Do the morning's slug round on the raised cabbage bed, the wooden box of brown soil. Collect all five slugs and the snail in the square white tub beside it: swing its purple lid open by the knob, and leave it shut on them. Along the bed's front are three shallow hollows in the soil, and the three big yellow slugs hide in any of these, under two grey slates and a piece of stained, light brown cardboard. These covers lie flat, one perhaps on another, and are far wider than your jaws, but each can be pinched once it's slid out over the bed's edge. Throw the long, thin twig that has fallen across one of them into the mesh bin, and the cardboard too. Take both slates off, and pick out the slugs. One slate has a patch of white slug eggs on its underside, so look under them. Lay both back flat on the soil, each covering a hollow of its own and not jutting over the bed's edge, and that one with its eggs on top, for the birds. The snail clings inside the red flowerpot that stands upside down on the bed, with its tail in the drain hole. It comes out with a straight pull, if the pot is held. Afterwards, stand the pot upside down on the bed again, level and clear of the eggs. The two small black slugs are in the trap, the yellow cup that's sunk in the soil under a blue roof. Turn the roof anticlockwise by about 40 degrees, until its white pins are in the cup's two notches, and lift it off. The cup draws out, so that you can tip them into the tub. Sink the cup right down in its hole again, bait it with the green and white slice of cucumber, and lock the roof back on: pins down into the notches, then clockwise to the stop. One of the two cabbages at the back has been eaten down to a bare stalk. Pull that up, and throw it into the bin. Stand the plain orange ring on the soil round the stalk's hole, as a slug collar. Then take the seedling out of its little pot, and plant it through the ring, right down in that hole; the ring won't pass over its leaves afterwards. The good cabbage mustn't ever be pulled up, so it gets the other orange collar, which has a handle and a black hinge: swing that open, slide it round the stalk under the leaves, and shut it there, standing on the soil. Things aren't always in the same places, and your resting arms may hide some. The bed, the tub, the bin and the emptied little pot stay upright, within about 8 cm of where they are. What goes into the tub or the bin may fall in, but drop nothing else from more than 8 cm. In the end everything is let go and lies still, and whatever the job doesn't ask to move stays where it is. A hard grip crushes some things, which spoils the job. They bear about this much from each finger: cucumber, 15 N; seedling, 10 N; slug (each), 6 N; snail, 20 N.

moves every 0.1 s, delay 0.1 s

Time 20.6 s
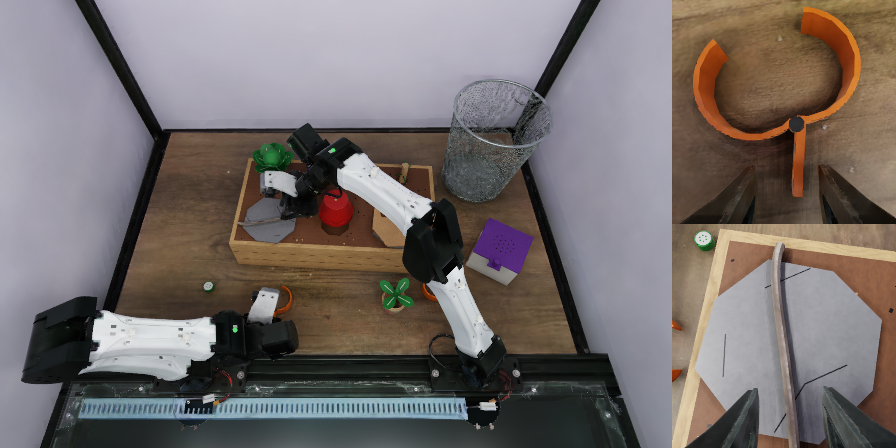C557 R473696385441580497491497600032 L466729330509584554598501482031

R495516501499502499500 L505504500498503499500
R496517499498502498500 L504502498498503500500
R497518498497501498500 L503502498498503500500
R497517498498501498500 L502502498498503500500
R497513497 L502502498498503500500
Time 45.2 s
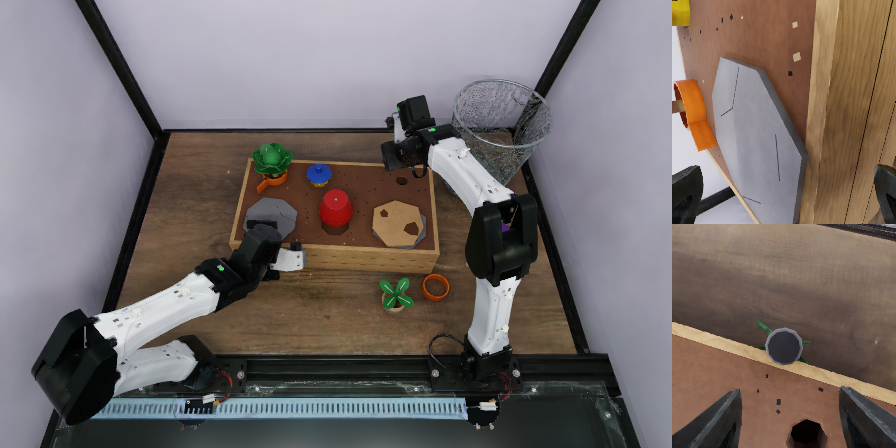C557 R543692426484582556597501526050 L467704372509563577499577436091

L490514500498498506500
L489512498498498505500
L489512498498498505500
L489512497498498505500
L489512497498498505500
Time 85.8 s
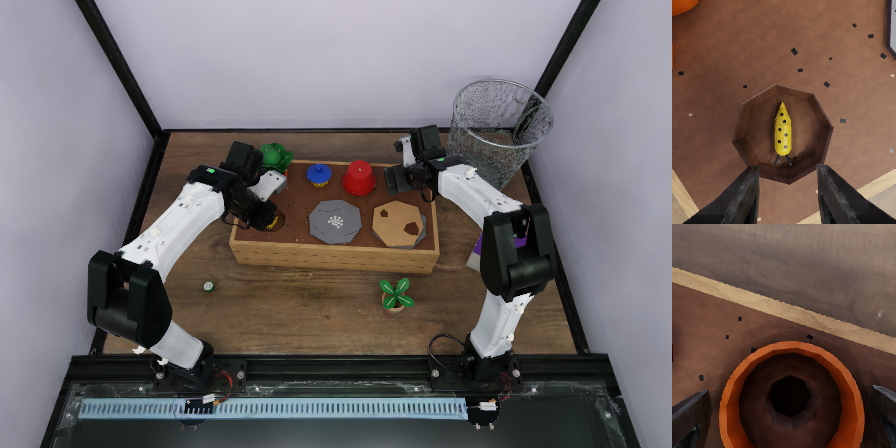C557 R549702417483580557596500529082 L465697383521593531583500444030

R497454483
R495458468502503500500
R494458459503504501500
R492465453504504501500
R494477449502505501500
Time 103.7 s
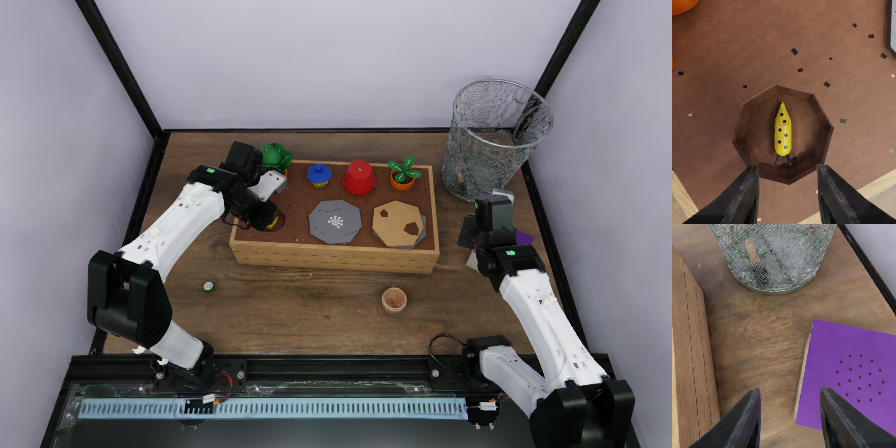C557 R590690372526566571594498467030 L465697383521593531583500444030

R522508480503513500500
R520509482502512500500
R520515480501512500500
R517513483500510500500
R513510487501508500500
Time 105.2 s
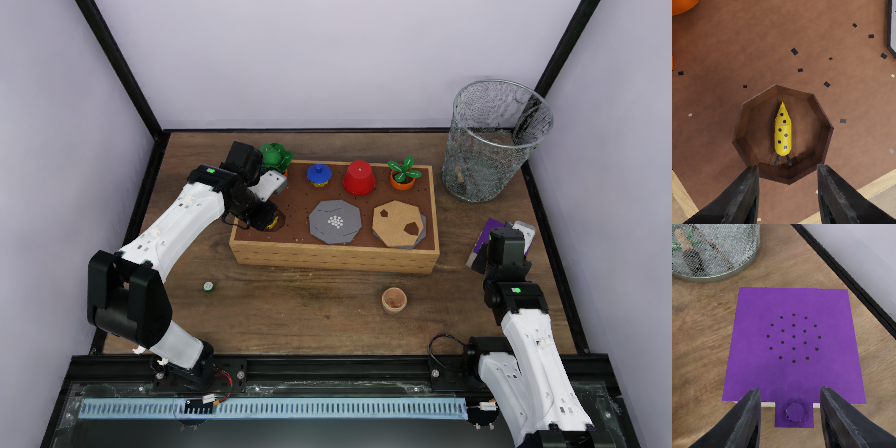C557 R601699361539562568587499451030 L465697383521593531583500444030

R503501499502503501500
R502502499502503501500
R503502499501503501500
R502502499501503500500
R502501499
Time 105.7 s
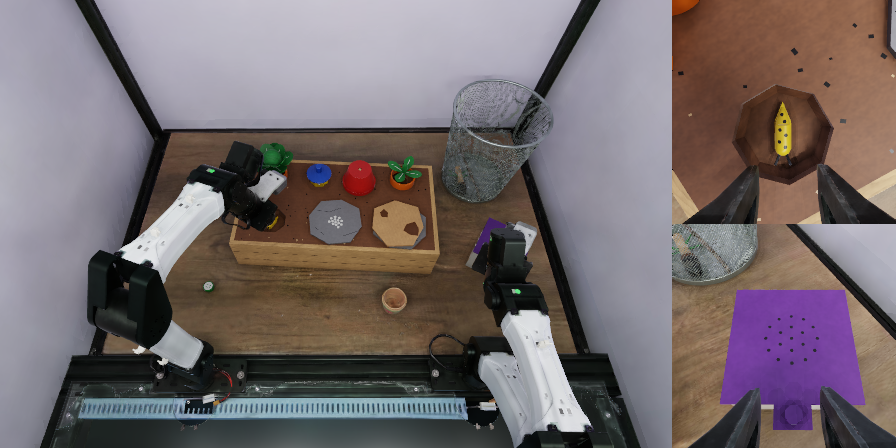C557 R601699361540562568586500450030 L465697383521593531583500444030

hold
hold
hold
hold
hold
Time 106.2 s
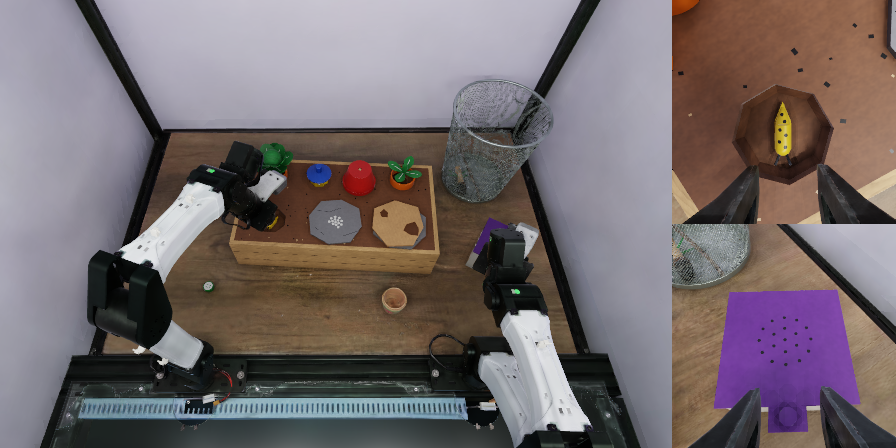C557 R602699361542561567585500447030 L465697383521593531583500444030

hold
R498510500 L503505508505499499500
R497520499 L505510515509499497500
R497524499 L505514516508499497500
R498521501 L505512515507498498500
R499511503 L504507514505498499500
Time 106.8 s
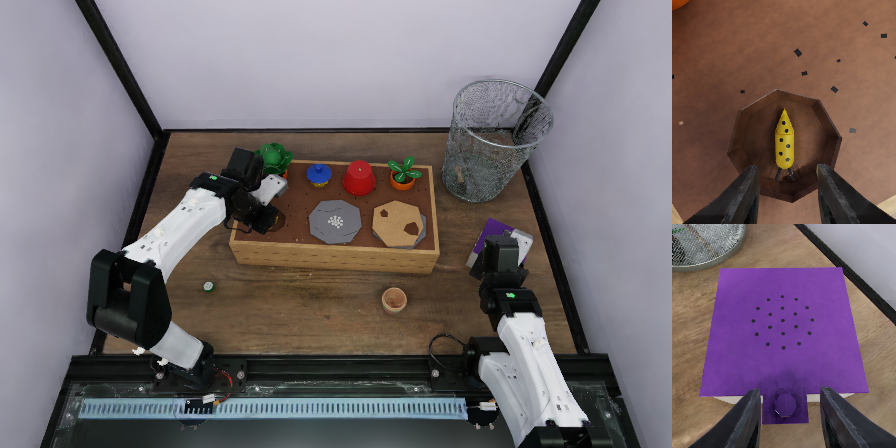C557 R602706359542563566585498447030 L465701384522592534583500445030

R499507504503499501500 L503509510502499500500
R499503504 L502512506499499501500
R499500504 L501516504497499502500
R499499503 L500519503496499502500
R499500502 L500520502495499502500
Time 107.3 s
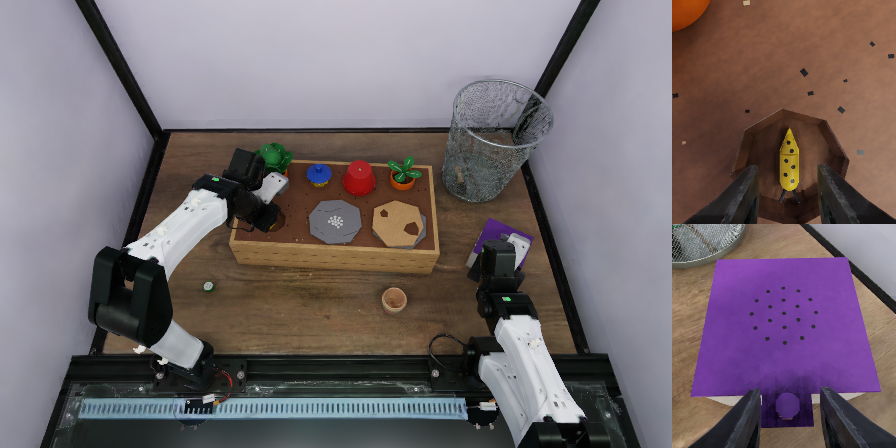C557 R602709360542561567585500447030 L466702386523590536584501445030

R499501501 L500519502495499502500
R498501501 L500520501495499503500
R498501501500499500480 L500516501496499502500
R498501501500499500480 L500512501498499502500
R499501500499499500487 L500508501
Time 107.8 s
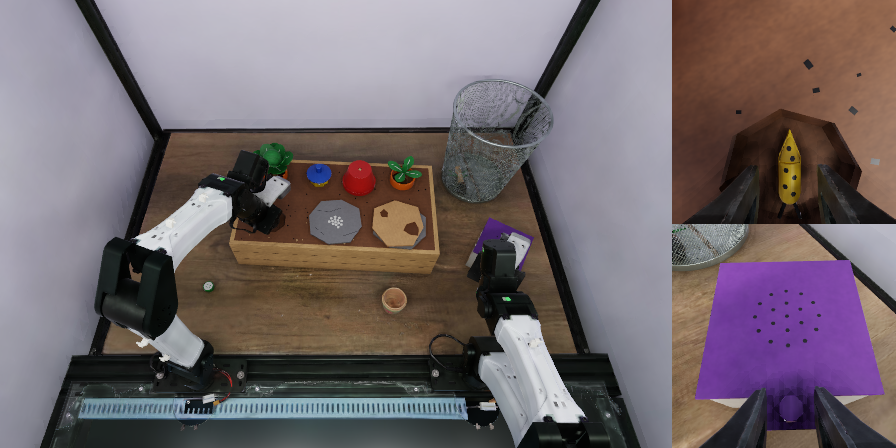C557 R602708361541561568585500448018 L466706387521592532584500445030

L500508501
L500508501
L500508501
L501507500
L500506500
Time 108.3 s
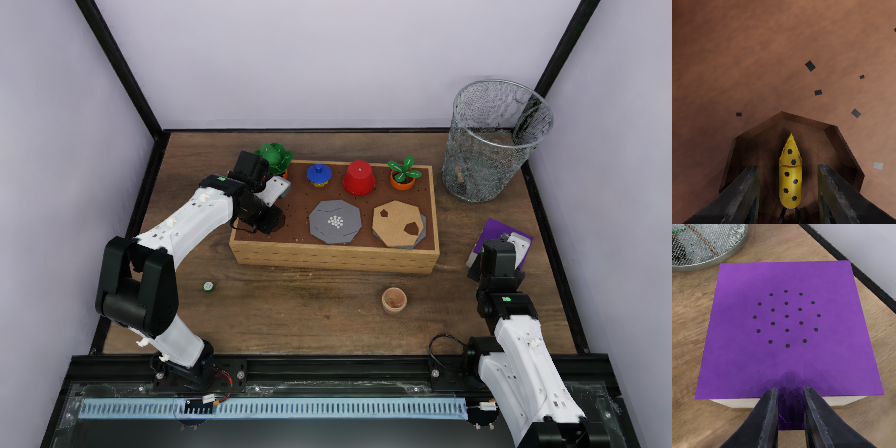C557 R602708361541561568585500448012 L466707387521592532584500446030

L500503500499500501482
L500501500500500500482
L500500500500500500488
hold
hold
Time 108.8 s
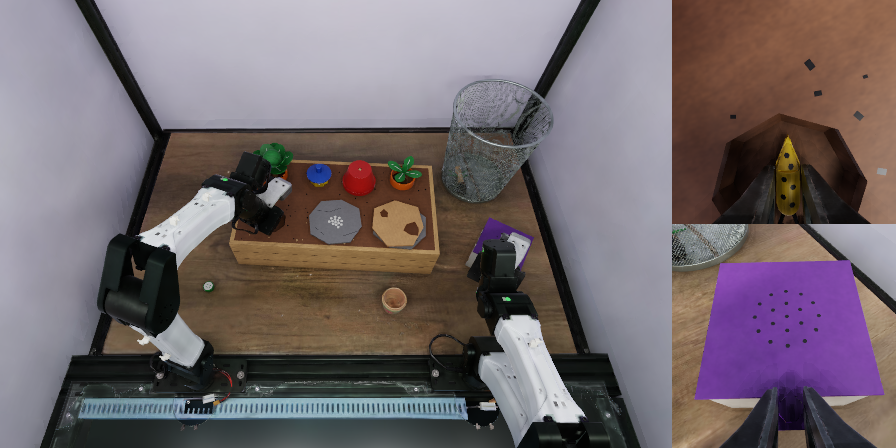C557 R602708361541561568585500448012 L466708387521593532584500446013

hold
R501489501
R502477503
R504467505
R505460507
R507457510503500498500
R508456513504500498500
R510457517504501498500 L499491500502500499500
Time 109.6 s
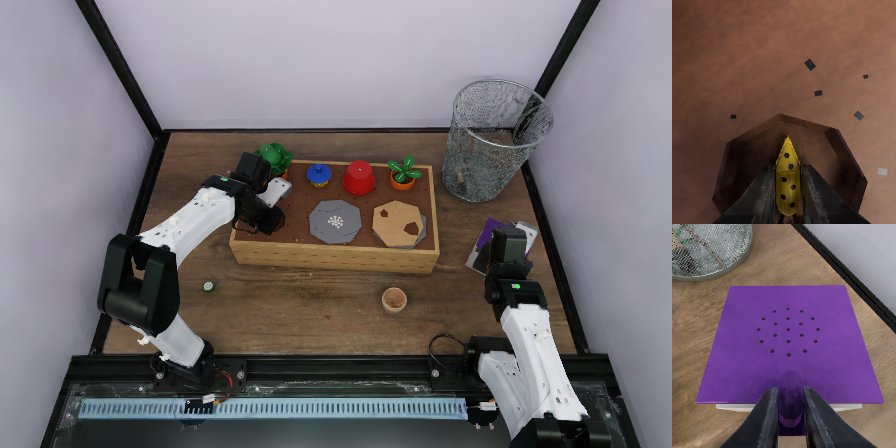C557 R603700362539564566586500449013 L466708387521593532584500446013

R512456520504501498500 L499481500505500498500
R514457524501501500500 L499472499507500497500
R516458526497500503500 L498463498509500497500
R517462526491500507500 L492460487503500499500
R517468525486499509500 L485462477496500502500
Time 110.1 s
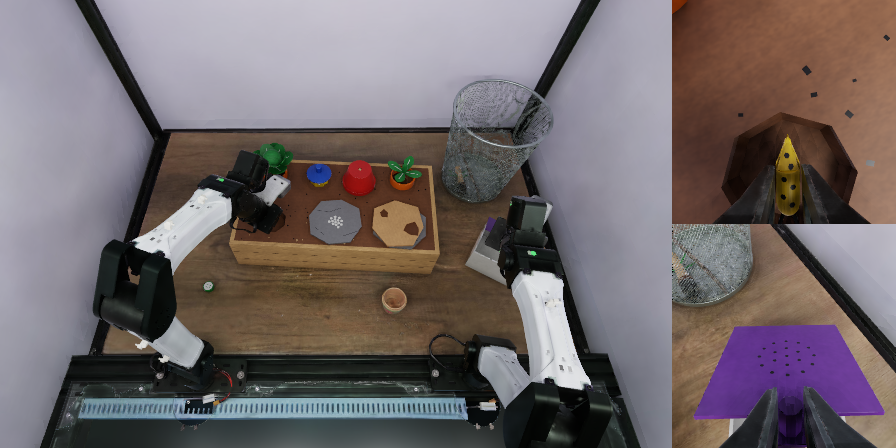C557 R607689370538570561585500448012 L466704386522591535584501446013

R516475522483499511500 L486471480494500502500
R514482519480499512500 L490478486496501501500
R514487517479499513500 L493485491
R514490516479499513500 L496487495
R513493514479499512500 L498485499
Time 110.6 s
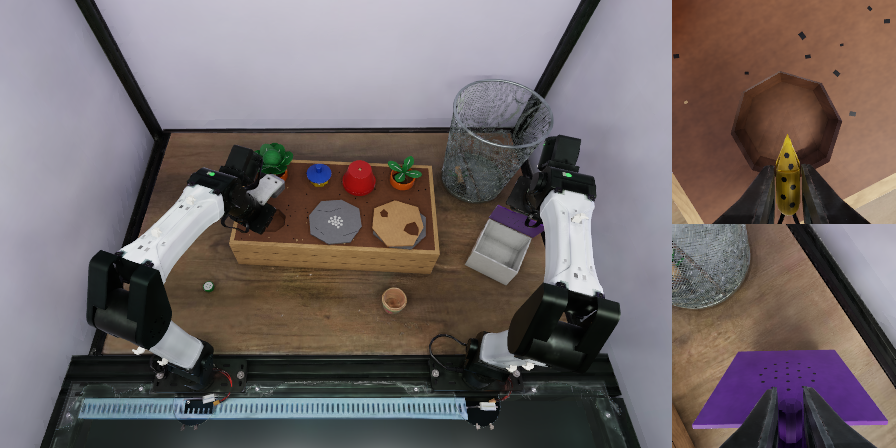C557 R615682382525588541585500448012 L463699381519594529585499447013

R511496510481499511500 L498484501503502500500
R508497504483499509500 L499485501504501499500
R504498500487499506500 L500488501503501499500
R501499497490499504500 L500495500
R500499496492500503500
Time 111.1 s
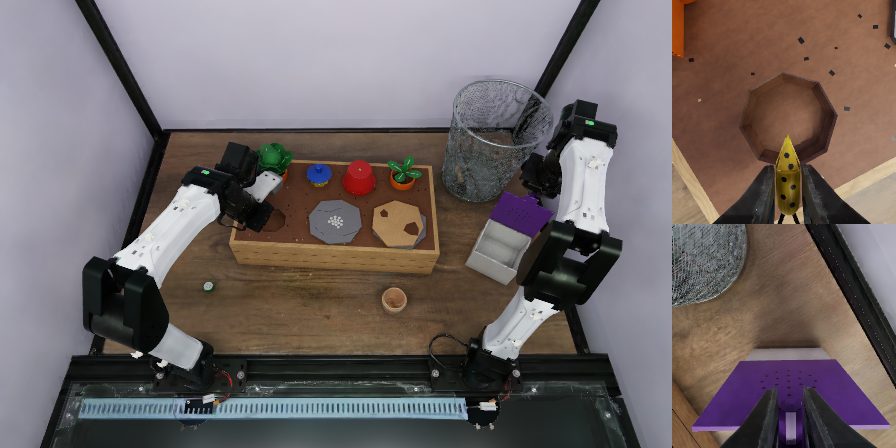C557 R620682391513596523585501448012 L463695381520593532584500446013

R500500497493500502500 L500503501
R500501498493500502500 L501503501
R499502499494500502500 L501503501
R500502500494500503500 L501503500
R500502498495500502500 L501503501
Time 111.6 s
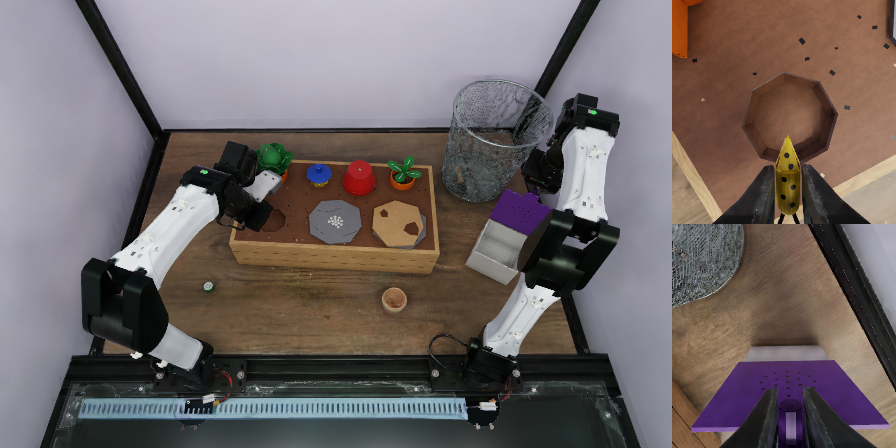C557 R621683393510598517585500448012 L462695381520593532584501446013

R499501496496500502500 L501503501
R497501493497500501500 L501503500
R496500492497500501500 L501502500
R497500492497500501500
R497500492497500501512
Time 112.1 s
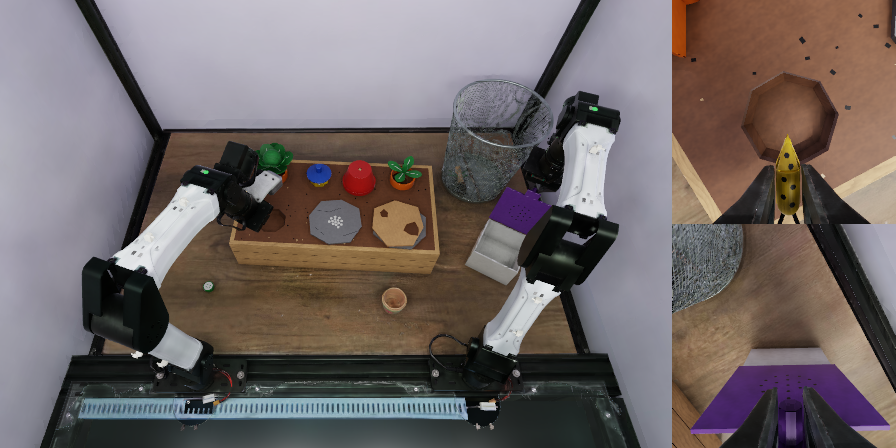C557 R622683394510598516585500448012 L462695381520593531584501446013

R497500492497500501512
R497500493497500501509
R500499497
hold
R501498502
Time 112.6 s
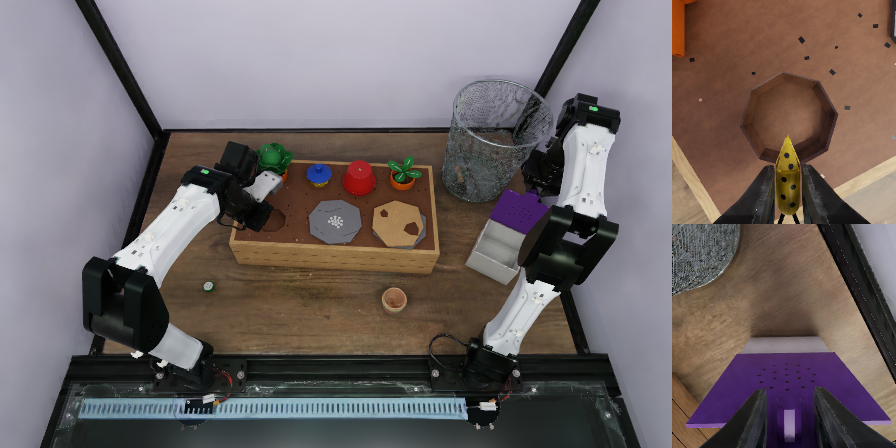C557 R621684392508599512585500448024 L463695381520593531584500446013

R502498503
R502498503
R502498503
R501498502
R501498502
hold
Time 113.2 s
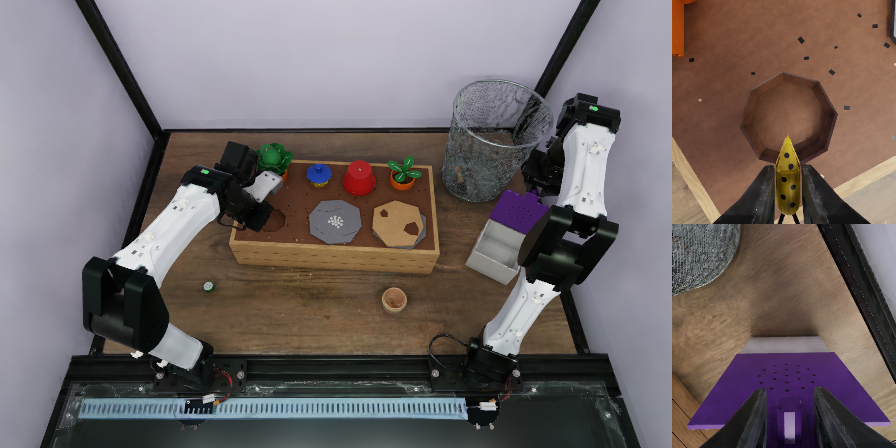C557 R621683392508599513585500448024 L463695381520593531584500445013

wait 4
R499485500507500495500
R498471498514500491500
R491462494515493489500
R484454490515485488500
R480456491511478488500
R478469491506474488500
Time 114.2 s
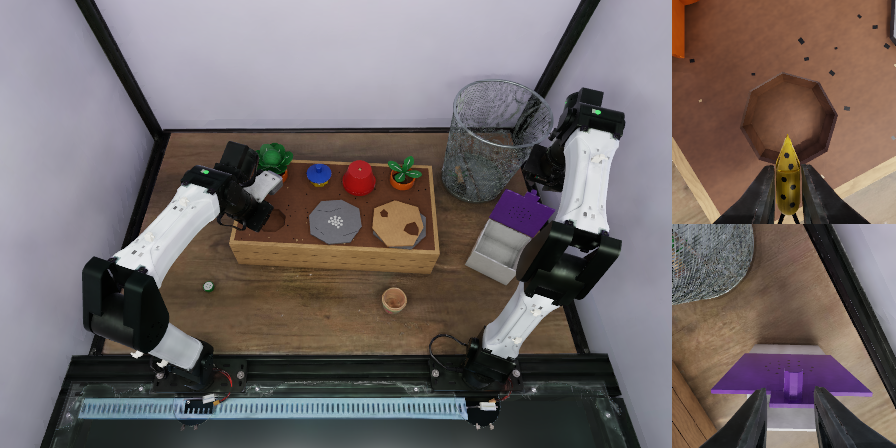C557 R618674391514595526589500454024 L463695381520593531584500445013

R477484490502472488500
R475493489501472488500
R474497487502471487540
R474497488504472487540
R474499490506472486540
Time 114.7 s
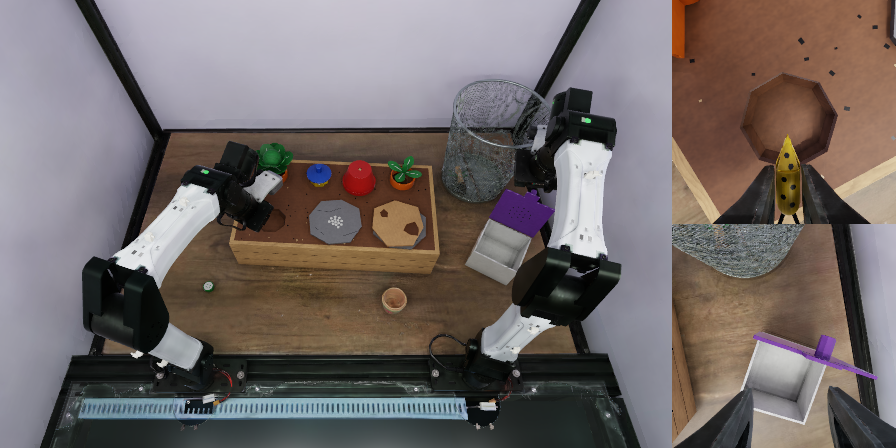C557 R609669386514593534598491484050 L463695381520593531584500445013

R474502492506472486530
R474506493507472486524
R475508494507472486509
R475510494508473485500
R474510495508473485500
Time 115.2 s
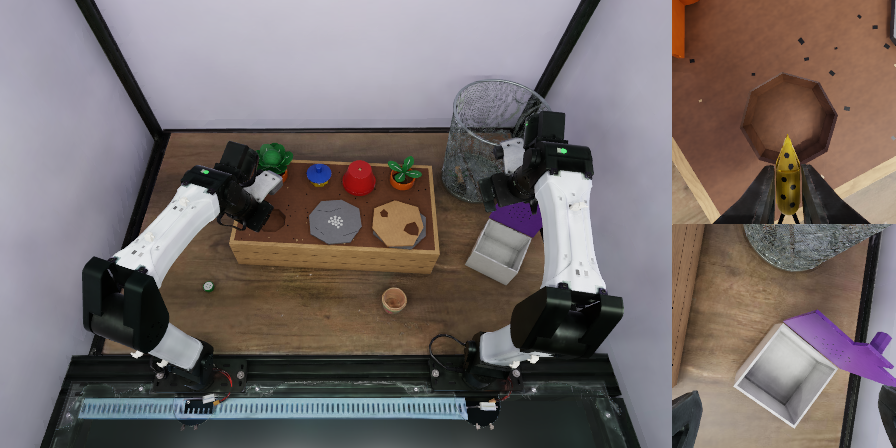C557 R598673381513590542596478517092 L463695381520593531584500445013

R474511495509473485500
R474511496509473486500
R475513496509473486500
R474513496509474486500
R473513496509474486500
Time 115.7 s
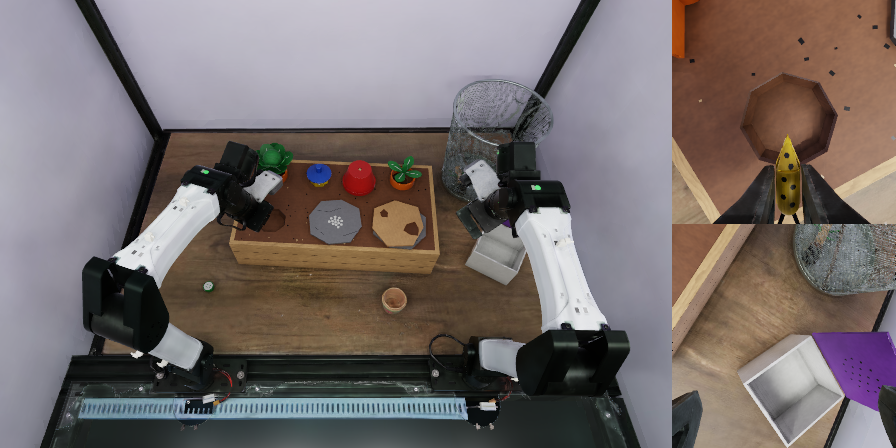C557 R587679376509586551581464546092 L463695381520593531584500445013

R472513496508474486500
R473513496508474487500
R473514495508474487500
R473516494508474487500
R472515494509474487500
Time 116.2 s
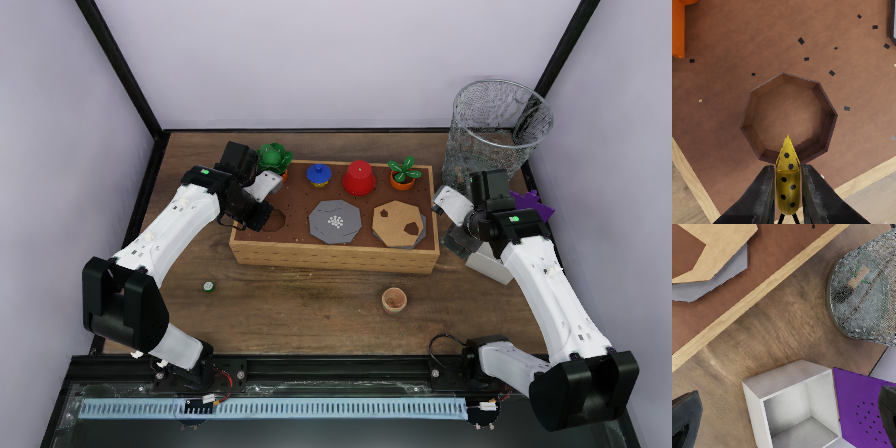C557 R576686372502582558556451567092 L463695381520593531584500445013

R472515494509474487500
R473515494509475487500
R473515494509475487500
R472515494509475488500
R472515494509475488500
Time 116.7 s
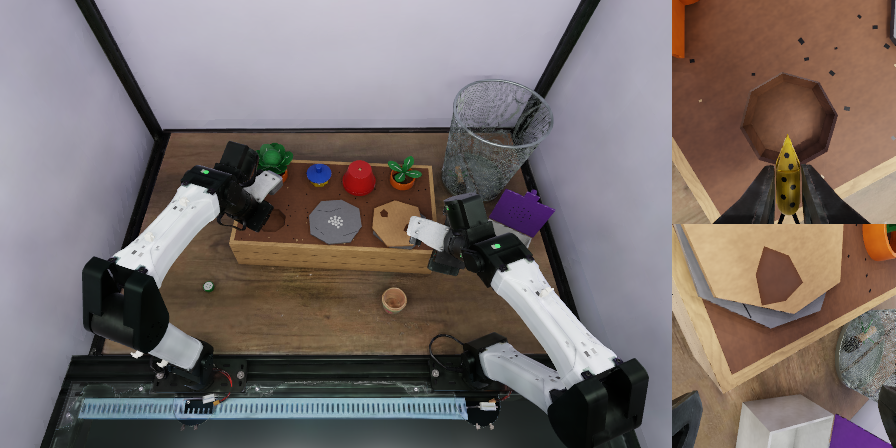C557 R564693367493578562523441577092 L463695381520593531584500445013

R471515494509475488500
R472514494509476489500
R475512495508478490500
R481509496508482492500
R488508503507488494500
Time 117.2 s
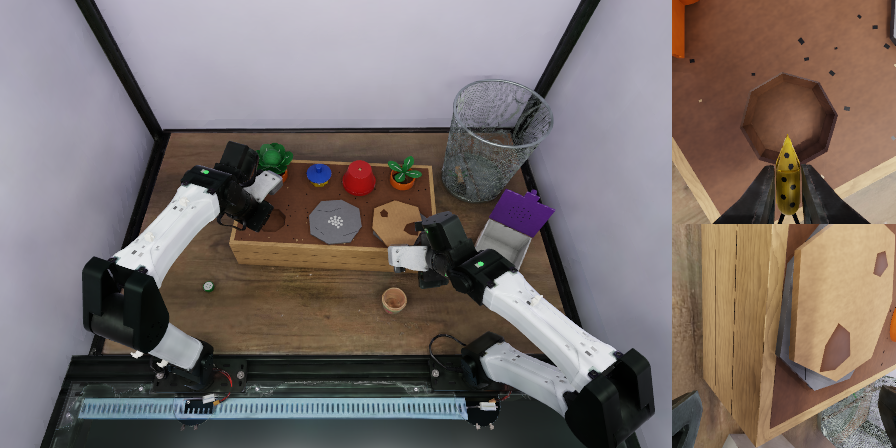C557 R554699363484576562490436576092 L463695381520593531584500445013

R493509507506493496500
R496510510505496498500
R497511510504497498500
R498511509503498499500
R499509509503498500500
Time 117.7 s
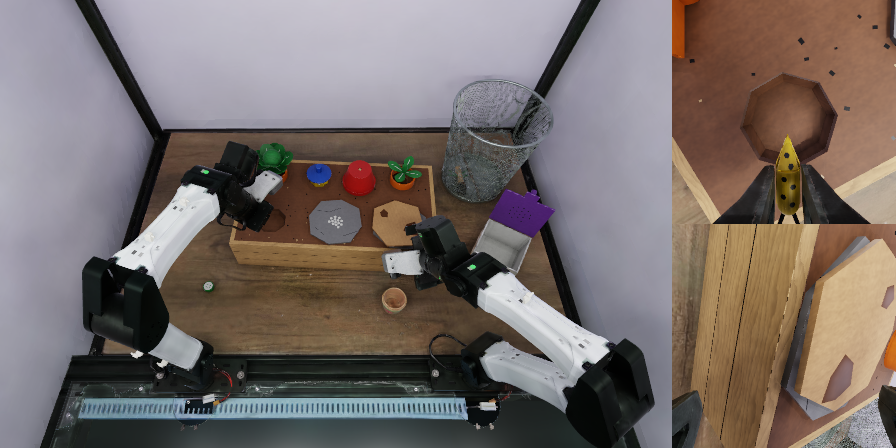C557 R551702365481575564480434572092 L463695381520593531584500445013

R499509509503498500500
R499509507
R498507504
R498506502
R499504501
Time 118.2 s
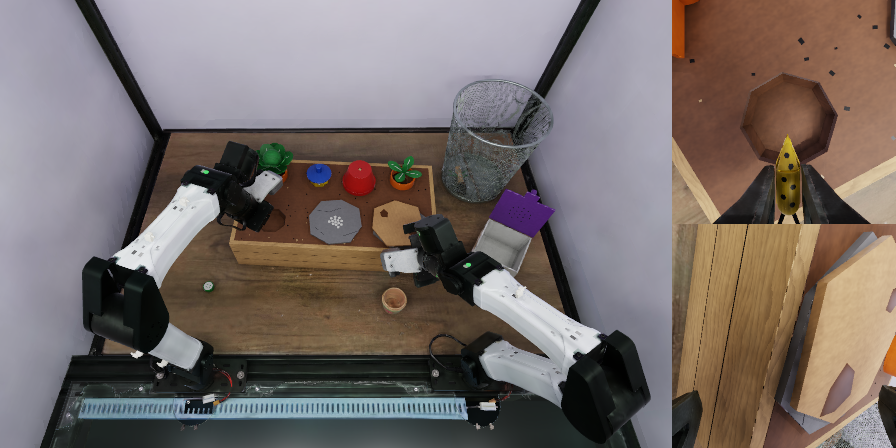C557 R551704367482574565479432571092 L463695381520593531584500446013

R499505500
R500506500
R500506499
R500505499
hold
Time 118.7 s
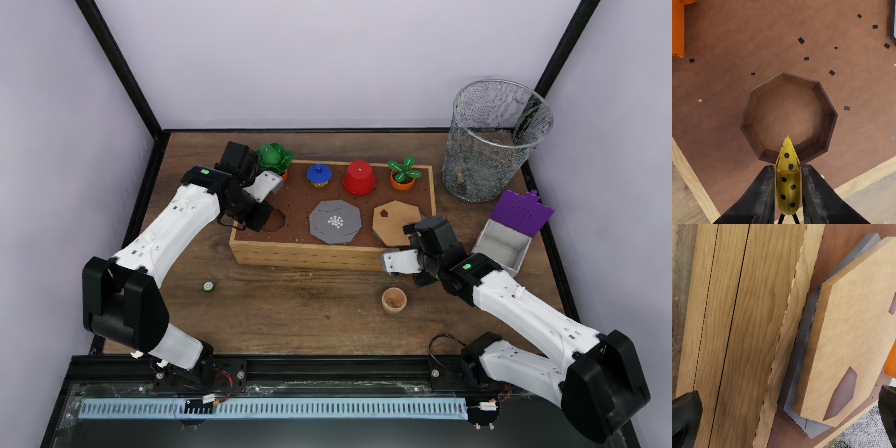C557 R551705367481574565478432570092 L463695381520593531584500446013

hold
hold
hold
hold
hold
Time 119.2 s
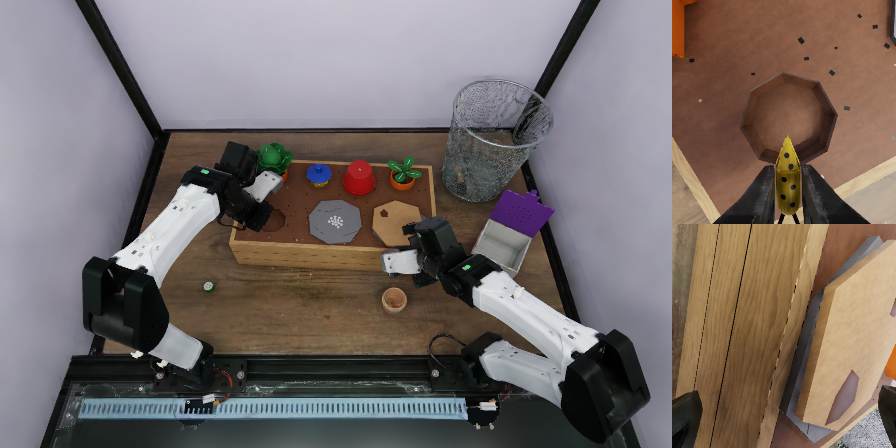C557 R550705368480573565479432570092 L463695381520593531584500446013

R502507501
R503515503
R502519501
R500517500
R497514499
R498515497
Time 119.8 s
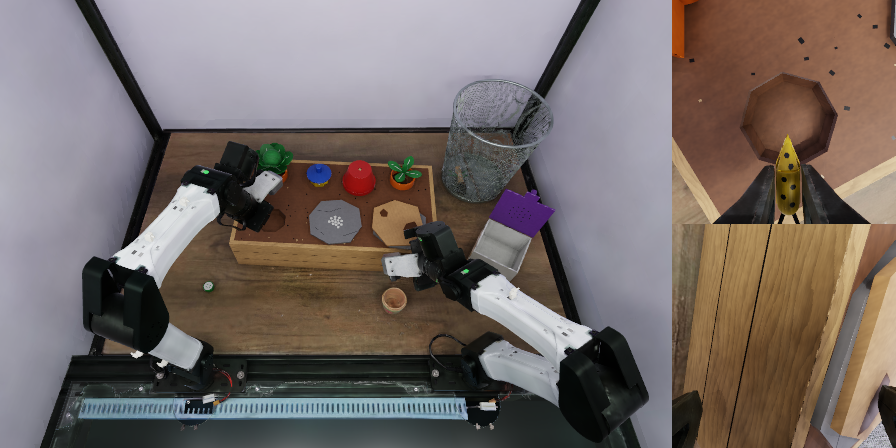C557 R552710368481572566480431569092 L463695381520593531584500446013

R499515490
R500515482496500498500
R500515475495500497500
R501515470494500498500
R504516470493501497500
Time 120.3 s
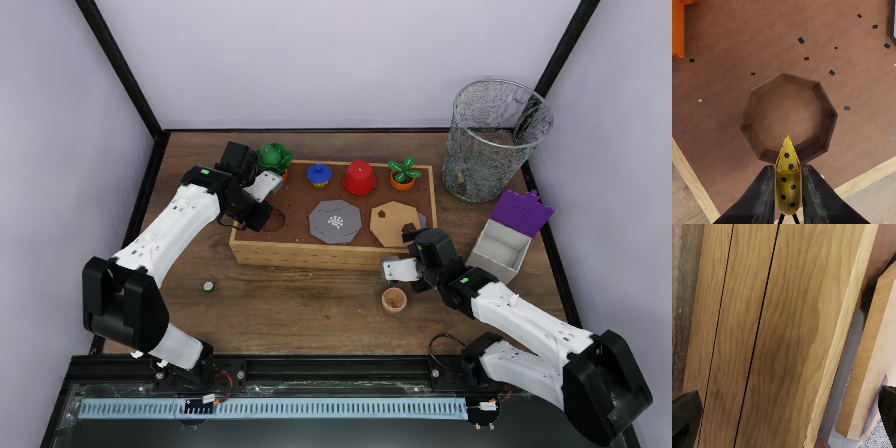C557 R550710366478568569480427565092 L463695381520593531584500446013

R506516470493502497500
R506516471493503496500
R507517471493503496500
R508517477493504496500
R510516484493504496500
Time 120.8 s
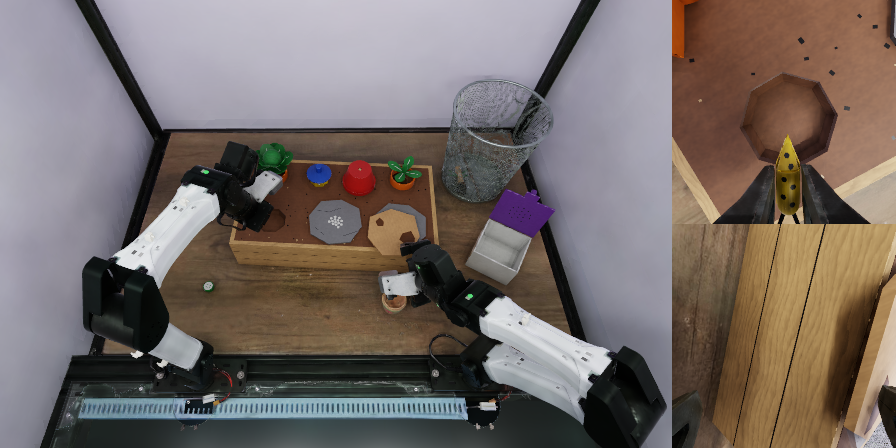C557 R548710358475568569479427565092 L463695381520593531584500446013

R510505489494505496500
R508493492496505496500
R505490496503509497500
R501488500509512498500
R497488506516515501500
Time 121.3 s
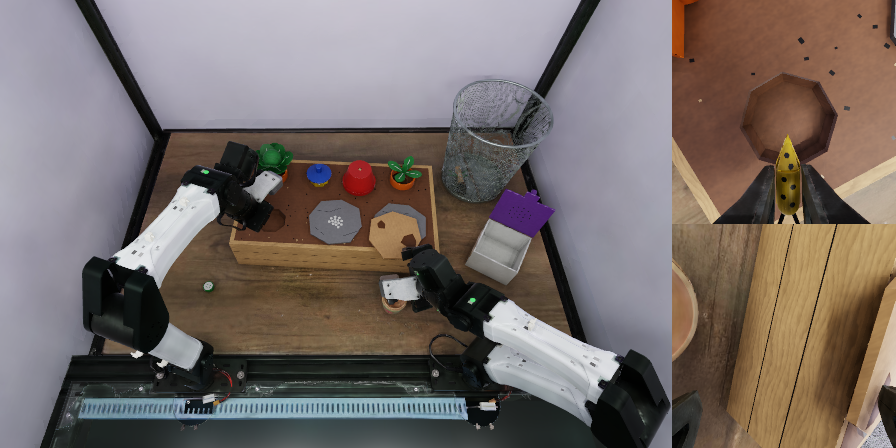C557 R548710356478569569479427566092 L463695381520593531584500446013

R498486511521519503500
R499486515523521504500
R499485517524521505500
R501484515520518506500
R500482514520517507500
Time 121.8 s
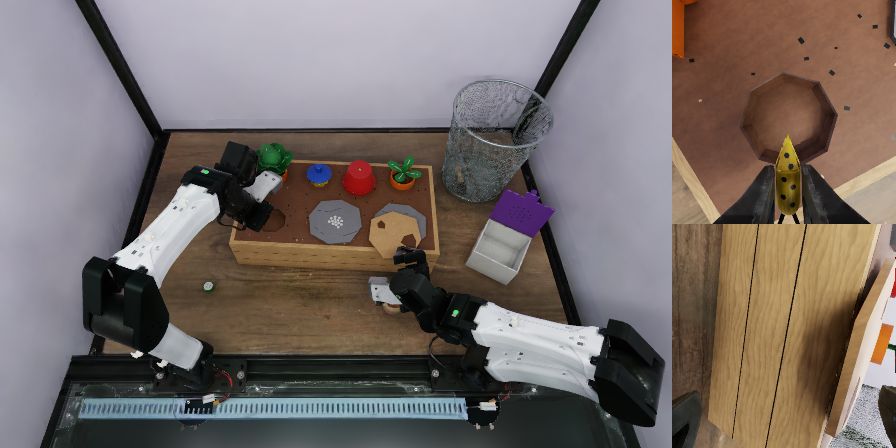C557 R545709357488554583485416552092 L463695381520593531584500446013

R500482512520516507500
R498482511520514507500
R498486510520514507500
R498487509520515507500
R497485508520514508500
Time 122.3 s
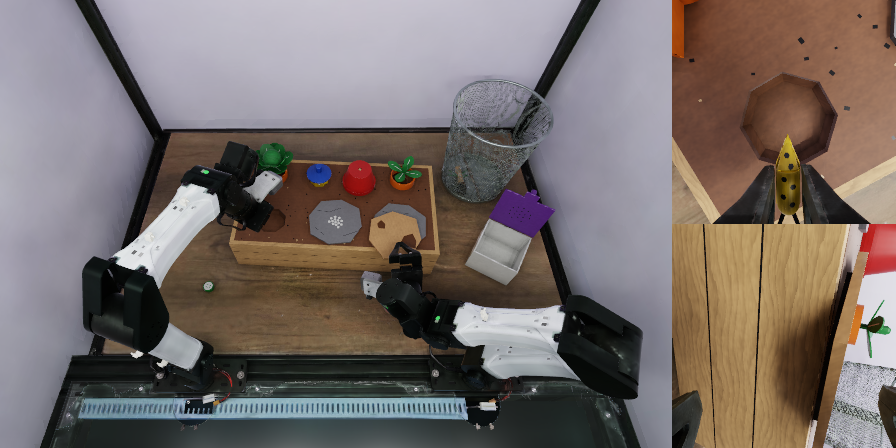C557 R543708361497538593492408537092 L463695381520593531584500446013

R498484506516511508500
R501484504512509507500
R503486502508506505500
R503490500505505502500
R503494499504503500500
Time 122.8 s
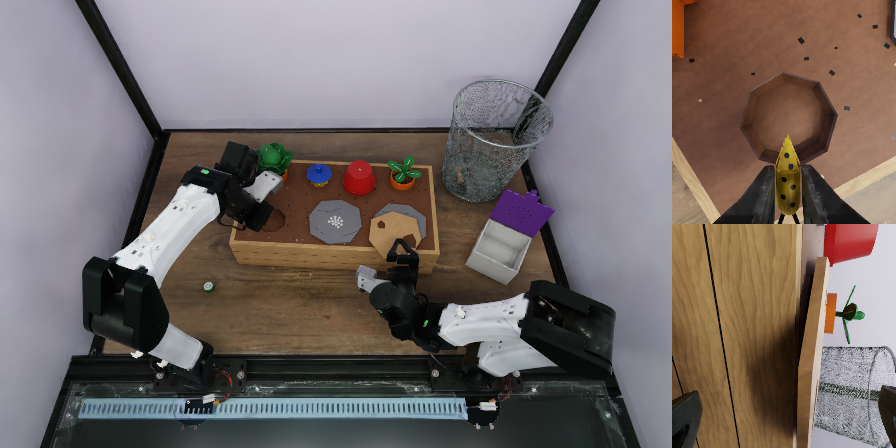C557 R542705363503525597501403525092 L463695381520593531584500446013

R503496499503503499500
R503497499502502499500
R502499499
hold
hold
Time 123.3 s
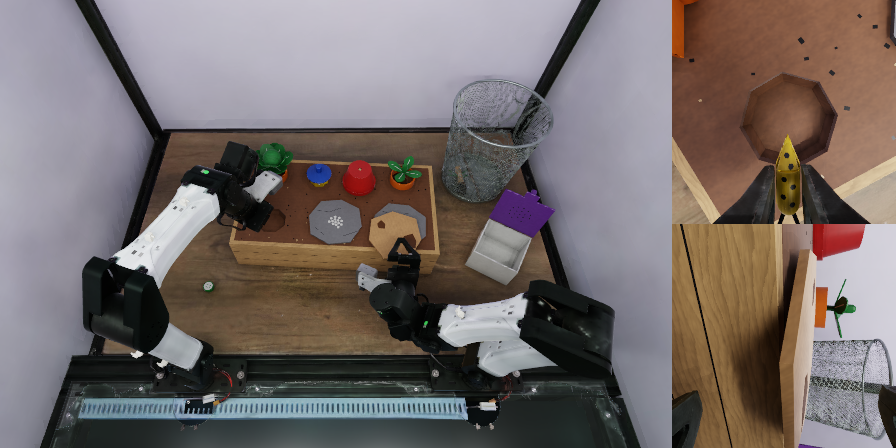C557 R543703363505522597502402522092 L463695381520593531584500446013

hold
hold
R500502500499500499460
R500502500499500499460
R500501500499500499460
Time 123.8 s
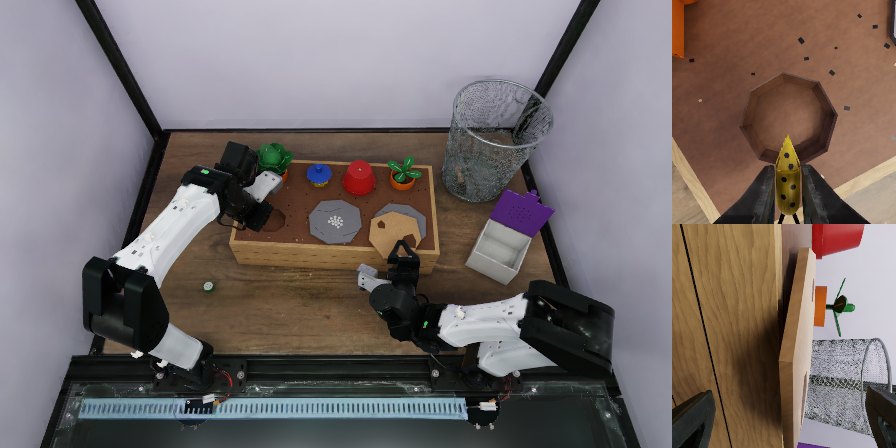C557 R543703363506522597501402522066 L463695381520593531584500446013

R499500500500500500460
R499500501500500501460
R498499501500500502471
R498499501500500501489
R498504500498498499493
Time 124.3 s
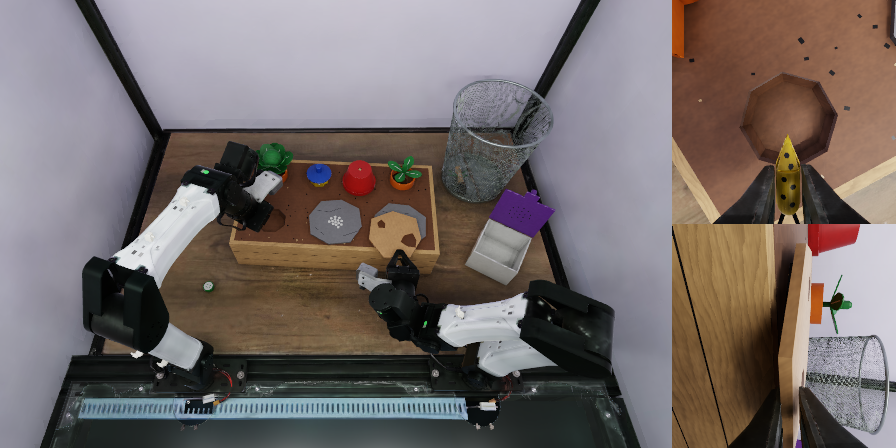C557 R543702363507521598502402520008 L463695381520593531584500446013

R498506499498498499494
R499506499498498499494
R499506499498498499494
R499506499498498499494
R499493499498498499494
R500481499498498498494
R499469499
R499461500
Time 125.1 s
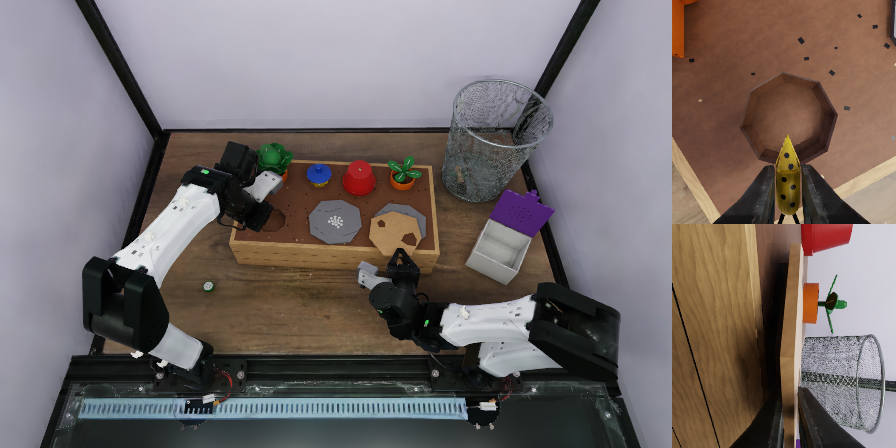C557 R543699363506521598503402521006 L463695381520593531584500446013

R500461500
R503456500
R505451502502503500500 L515499498502501497500
R508448504503503501497 L529497496505503495500
R514450512502504501497 L542495495507504492500
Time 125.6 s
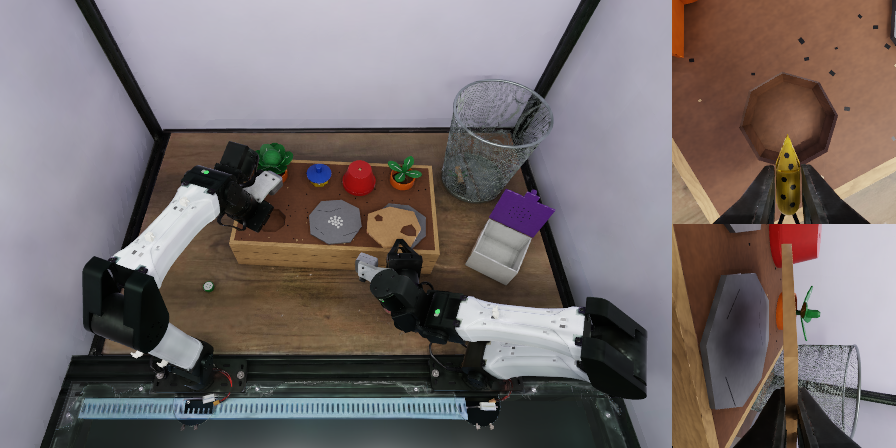C557 R541687362502525597499403525005 L464696381520593531584500446013

R520452519501504501497 L549491494509505490500
R526454526500504501497 L549485497511504489500
R526455528 L549483498511503488500
R524455528500499501497 L549483499511503487500
R521454528501498502497 L549484499511503487500
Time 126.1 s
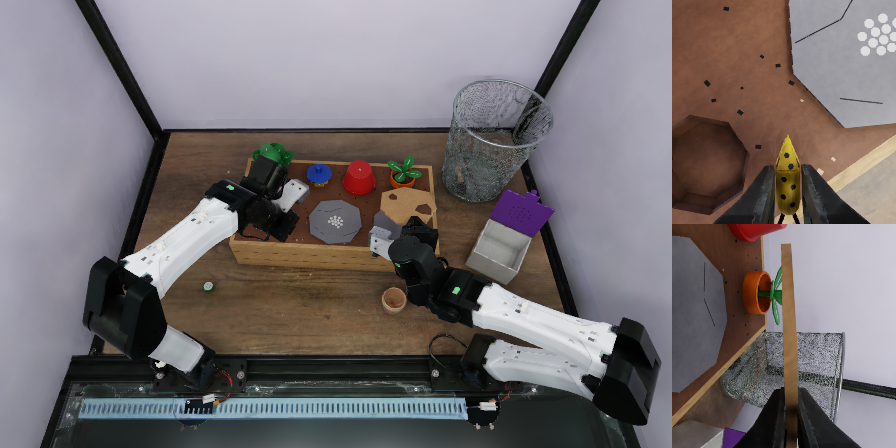C557 R549676370507530595500405530005 L481696377531589535579497439013

R519452529501497502497 L548484499511503487500
R518451528502497502497 L549482499512502487500
R519452529502497501497 L550481500512502487500
R518454529501497500497 L550482501512502487500
R519454529501497500497 L549483502512502487500
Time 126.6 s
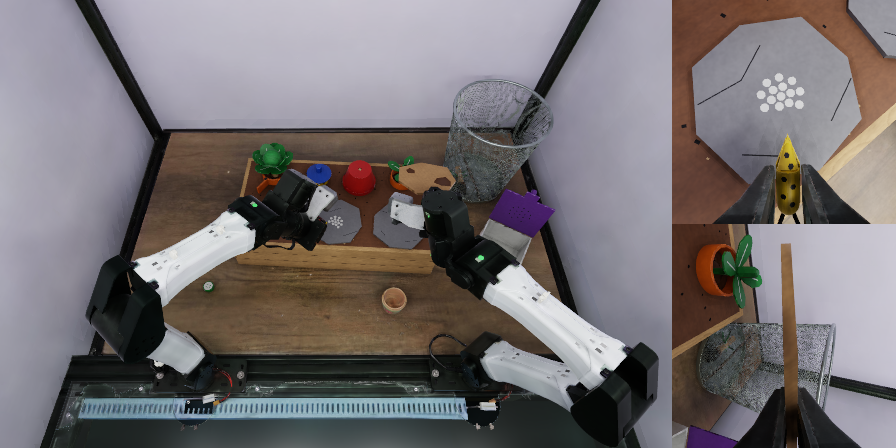C557 R558665381507536593502407536005 L499694373545580539574492433013

R519453529502497500497 L548486503512501488500
R519453529503497500497 L548490503511501489500
R520453530503498500497 L549489502511501489500
R523457531503498500497 L549488502511501488500
R527462531503498500497 L549486503512501488500
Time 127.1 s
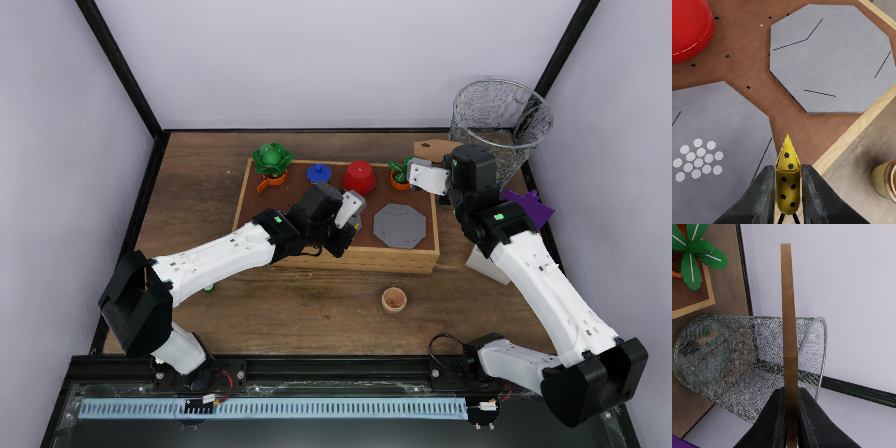C557 R567655393506543590503410542005 L517692371556570543568490427013

R531468530503498499497 L550484503512501487500
R532471530504498499497 L550483503512501487500
R531471530504497498497 L551480503512502487500
R532471531505497498497 L553475503513502486500
R533471530505497497497 L555470504513502484500
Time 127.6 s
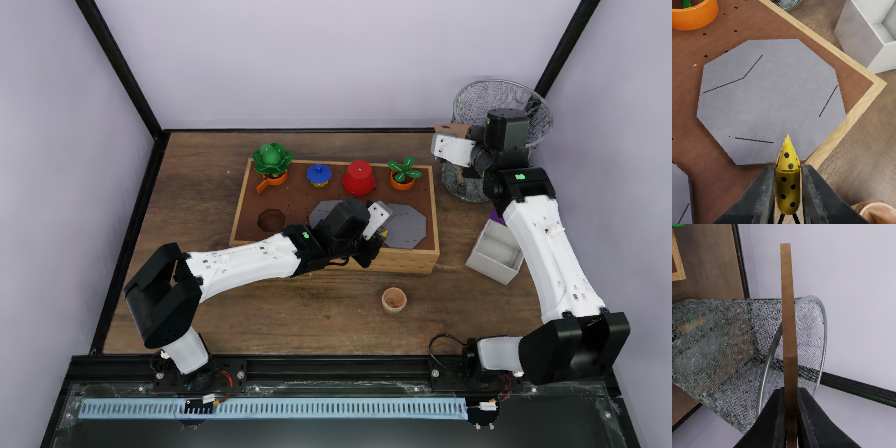C557 R579652405506549587505413549005 L533694368564562545563490423013

R534474530504498497497 L556467503514502483500
R534475530504498497497 L555466503513502483500
R534473531505498497497 L555467502513501483500
R535472530505498496497 L555467502513502483500
R536472530505498496497 L554467501513502483500
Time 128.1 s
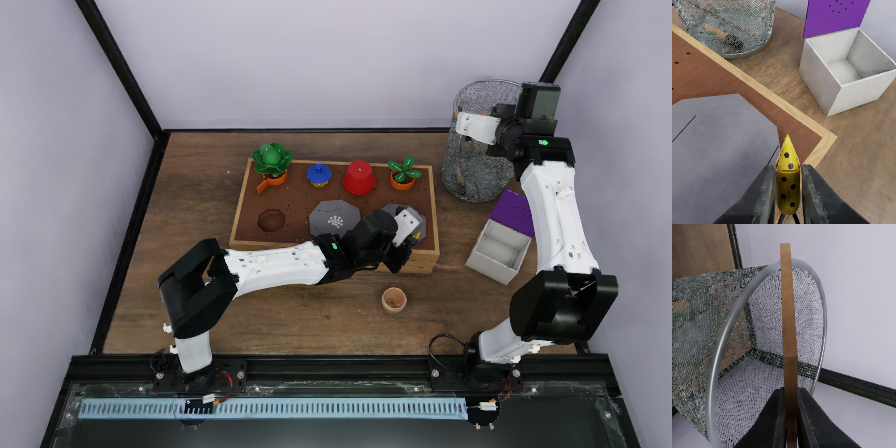C557 R593651417504554584507416554005 L552693366574550546557491418013

R525473521506498495497 L554468500513502483500
R514475511507498495497 L553467500513502483500
R505476502507498495497 L553467499513502484500
R502472501509498495497 L553468498513502484500
R503471502509499495497 L551474501513503486500
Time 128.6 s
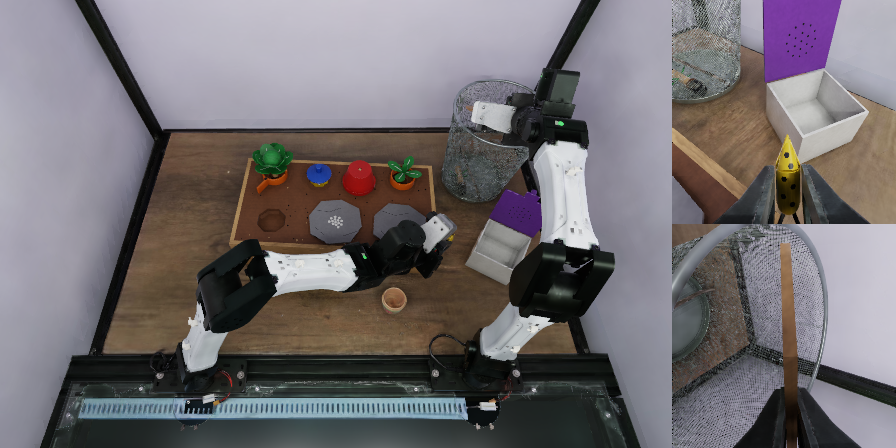C557 R600652422503557582507418557005 L570691364582536545551491414013

R504470503510500495497 L549481504512503488500
R505471503510501496497 L544492509511503491500
R504476502508501497497 L541499512509504493500
R504481501506501497497 L539504512509505494500
R503485499505501498497 L538506512508505495500
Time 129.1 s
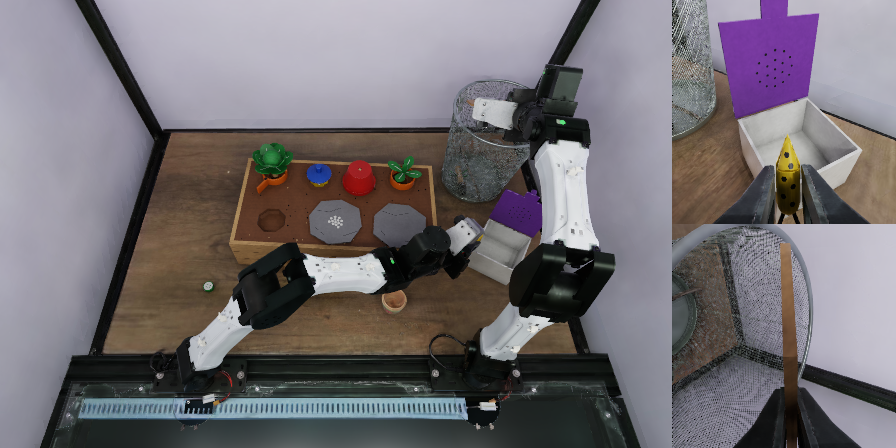C557 R600648424503553585504415553005 L587695366586527544547494412013

R502490498503501499497 L536505511508505495500
R502496498 L532502510507505496500
R501502499 L526498510507505496500
R501506500 L517493508506503497500
R501506501 L513493508505503498500
